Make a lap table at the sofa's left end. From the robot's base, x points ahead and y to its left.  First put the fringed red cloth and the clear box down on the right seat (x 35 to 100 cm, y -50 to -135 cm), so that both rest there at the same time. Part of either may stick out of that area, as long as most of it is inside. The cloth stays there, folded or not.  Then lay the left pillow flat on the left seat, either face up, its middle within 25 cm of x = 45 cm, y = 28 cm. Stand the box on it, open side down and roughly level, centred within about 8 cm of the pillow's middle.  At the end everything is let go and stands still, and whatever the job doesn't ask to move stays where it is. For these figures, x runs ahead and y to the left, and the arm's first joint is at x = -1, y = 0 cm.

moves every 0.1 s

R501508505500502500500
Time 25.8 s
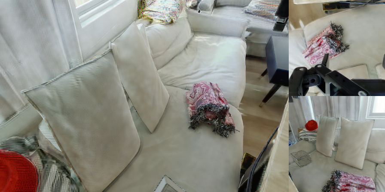C544 R590554367511599504432510427087e670466284

R501516509500504501500
R503539522500510501500
R506558534500516502500
R508575544500520501500
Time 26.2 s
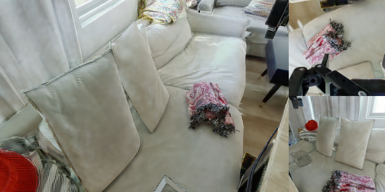C544 R590564372507600504425508434087e665464287

R510584550499522500500
R510588552499523500500
R509589553498523500500
R509590554498523499500
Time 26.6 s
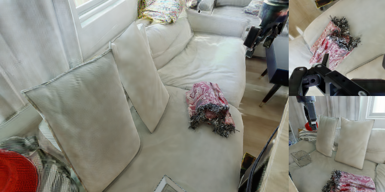C544 R592585384505600503414506450087e650456301

R509592554498523499500
R507592557498523499500
R506593559499523499500
R505595560498524500500
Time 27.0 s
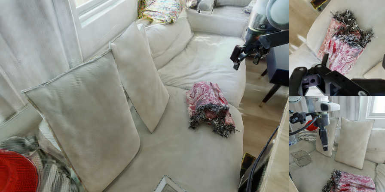C544 R596612399503600502404504474087e629458333

R504597559498524501500
R504598559499524501500
R502598558499523502500
R500596556499523502500
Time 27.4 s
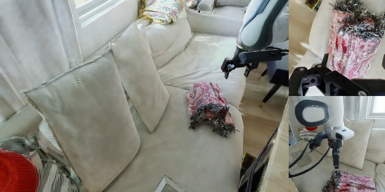C544 R600637414503600500400503497087e616474361

R499593555500523503500
R497576546500519503500
R495560537500514503500
R493537525500509502500
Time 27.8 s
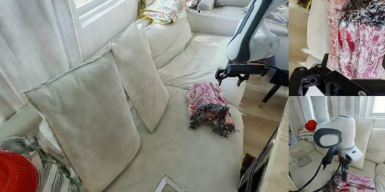C544 R601658424502600499401502513087e613492377

R492520517501506502500
R492508511501504502500
R493503508501503502500
R495502506501503501500
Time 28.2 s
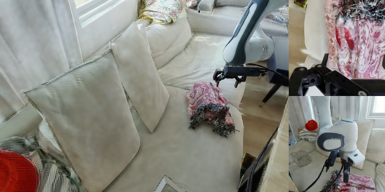C544 R600661427501600500401501516087e613496380

R496502505
R497502504
R498503503
R499503501
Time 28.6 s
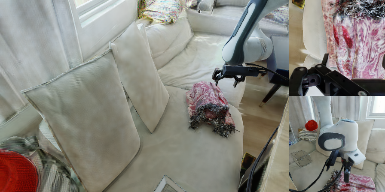C544 R599661428500600500402500518087e613497380

R499502501
hold
hold
hold
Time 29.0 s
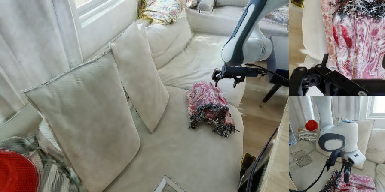C544 R599662428500600500402500518087e612498380

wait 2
R501504502
R501510504
R501525512
R502539518
R502553524
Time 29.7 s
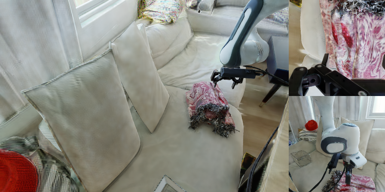C544 R599667430500600500402500519087e612503383

R502561528
R502562525
R501559520
R500553514500497501500
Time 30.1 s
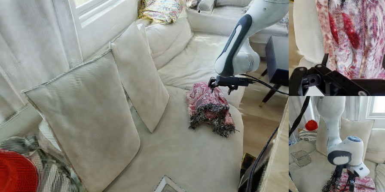C544 R600683435501600500402501520087e612518388

R498548510500497501500
R498543509500496501500
R498539508501496501500
R498531508501496500500
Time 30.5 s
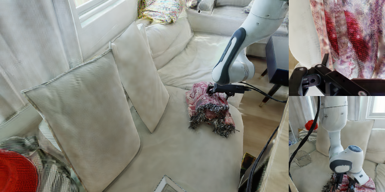C544 R600695436500600499402500520087e612530390

R499524508501497500500
R499515507501497500460
R500510506501497500460
R502507505500497500460
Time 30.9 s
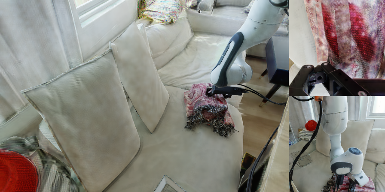C544 R599698437500600500402500520070e612534390

R504508502500497499460
R505508501500497499460
R503507501500497499460
R503506501500496499460
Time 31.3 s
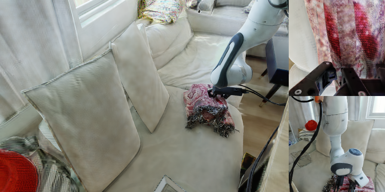C544 R599699438500600500402500520030e612535390

R502504502500497500465
R503504500500497499475
R503503499500498499480
R503503500500498499480
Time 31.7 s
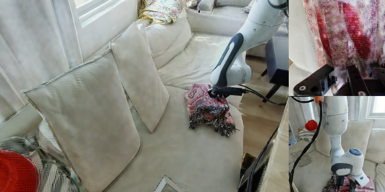C544 R599699438500600500402500519020e612535390

R503503500500498499480
R503503500
R503503500
R503503500
R503503500
R503503500
R503503500
R503503500
R503503500
R503503500
R503503500
R503503500
R503503500
R503503500
R503503500
R503503500
R503503500
R503503500
R503495500
R503488500
R503467500
R503446500
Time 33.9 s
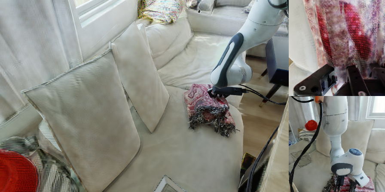C544 R599698438500600500402500517019e612533390

R503424499
R504407497
R505397494
R505392490
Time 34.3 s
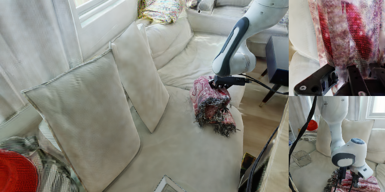C544 R598681442499600502401499517019e613519388

R506391486
R507391482497500499490
R507393480497500499490
R507395480
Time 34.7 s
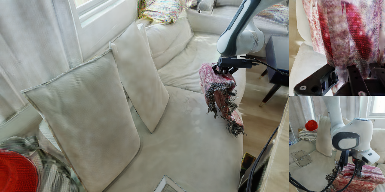C544 R599657443499600502401499517019e615499381

R507403487499500499490
R506410495
R505425510502499499490
R505437523504499499490
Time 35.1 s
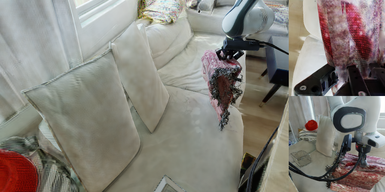C544 R600638447499600503401499516019e617486374

R506453540506499499490
R506465555506498498490
R506475567507498498490
R505481576508497499490
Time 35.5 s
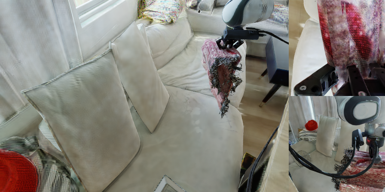C544 R602631462501600510401499514019e618486374

R504486582509497499490
R504488585509497499490
R503488587509497499490
R502486588509497499490
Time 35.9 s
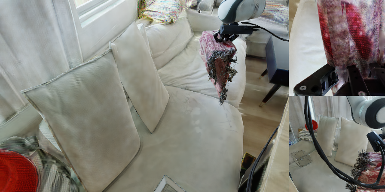C544 R604631482501598517401499512019e618495381

R501487587509497499490
R501489585510497499490
R501497576511497499490
R500504568512497499490
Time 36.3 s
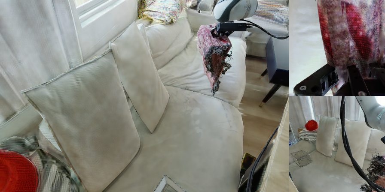C544 R606634505501596526400499508019e620512389

R499517553513496499490
R497525543515496499490
R495532532517495499490
R495536525517495499490
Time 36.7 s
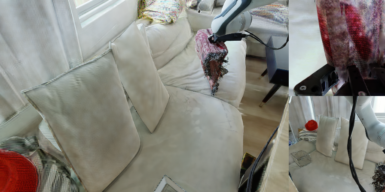C544 R607648513501593537400500504019e620528392

R494534522515496500490
R495534518512497500490
R496537512508498500490
R497533514507499500490
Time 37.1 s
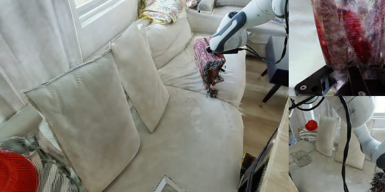C544 R606664513500590544400500501017e620543392

R497526518506500500490
R497520522506500500490
R497510523506501501490
R497503522505501501490
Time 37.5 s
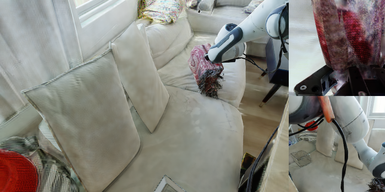C544 R606676513500589545400501499017e621557390

R498493521504502501490
R498485521504502501490
R499481520504502501490
R500478520504502501490
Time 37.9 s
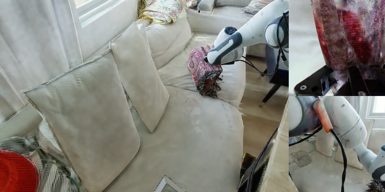C544 R605679513500589546400500499017e622563388

R500477519504502501490
R500477518503502501490
R500480516503502500490
R500486510
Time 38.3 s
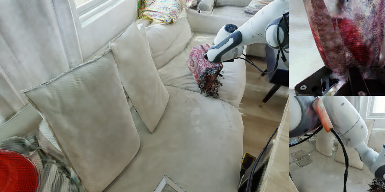C544 R606675517500588548400500500017e623563388

R500492505
R499497500
R498500498
R498500498
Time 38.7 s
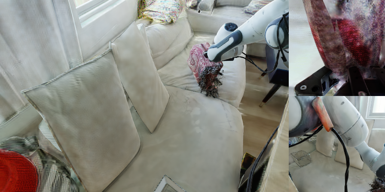C544 R606674518500587549400500501017e623563388

R499500498
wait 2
R501500498
R501500498
R501500498
R501500498
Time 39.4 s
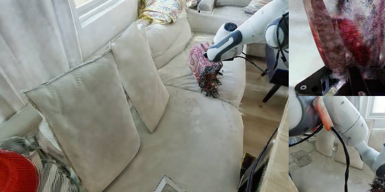C544 R605673518500587549400500501017e622563388

R501501498
R501501498
R500501499499500500540
R500501499500500500540
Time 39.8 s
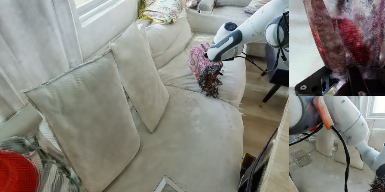C544 R606673518501588548400500501017e622562389

R500501500500500500540
R500502499500500500540
R500504498499500500540
R500506496499500500540
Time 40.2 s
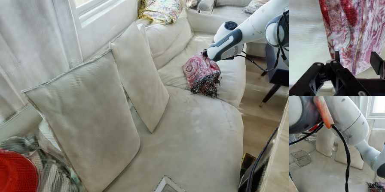C544 R606672519501587549400500501059e622561389

R500507495499500500533
R500507496499500500523
R499505497499500500514
R499503499499500501505
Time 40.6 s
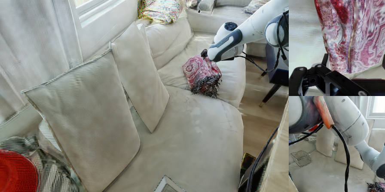C544 R606673518501587549400500501087e622561389

R499503499
R499502499
R499502499
R499502500
hold
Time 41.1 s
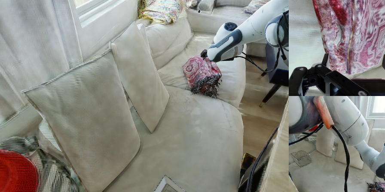C544 R605674517501588548400500501087e622562389

hold
R501500502
R501492500
R500485497
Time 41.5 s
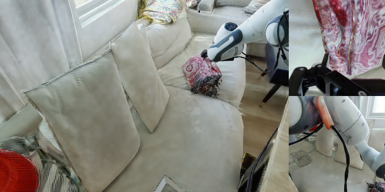C544 R606674517500588548400499502087e622560389

R499466489
R499450480
R501436466498500499500
R503428452494500499500
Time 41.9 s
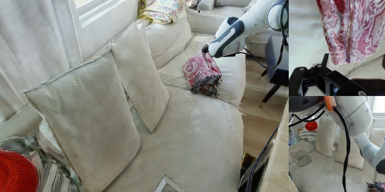C544 R605662518499586551400498502087e620546391

R508426434489502499500
R514428417485503499500
R521433399481505499500
R525437386477506499500
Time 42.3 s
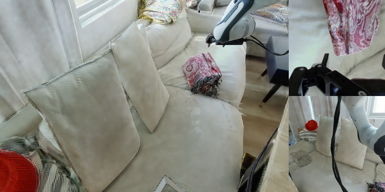C544 R607643505501591542400498505087e619517389

R526437383477507500500
R525434386477508501500
R520444403482508502500
R515456420486507502500
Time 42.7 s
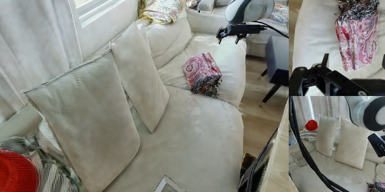C544 R613627482503597523401500510087e621492379

R510473442491506502500
R506487459494505501500
R504495472497504501500
R503498479498504501500
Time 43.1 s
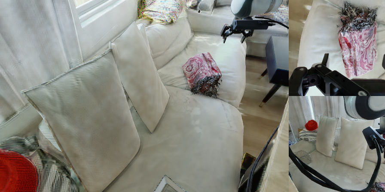C544 R614622474503598518401501512087e623484374

R502498483499504501500
R502497485499503501500
R502495488
R502495492
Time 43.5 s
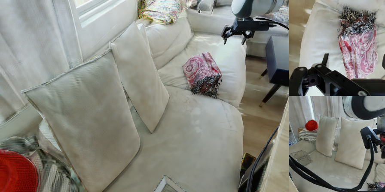C544 R614622470502599517401500514087e623483373

R502496496
R502498499
hold
R501502502
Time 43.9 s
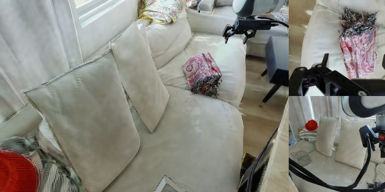C544 R615621469503599516401500515087e623481371

R500502502
R499502503
R499502503
R499502502
R500503502
R500503502
R500503502
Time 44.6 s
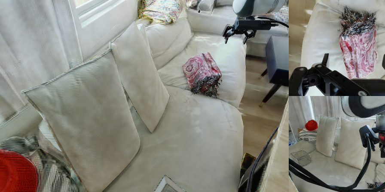C544 R615621469502599517401500515087e623481371

R493504495499501501466
R487505488497501501466
R469508470494503503468
R453510453491505504479
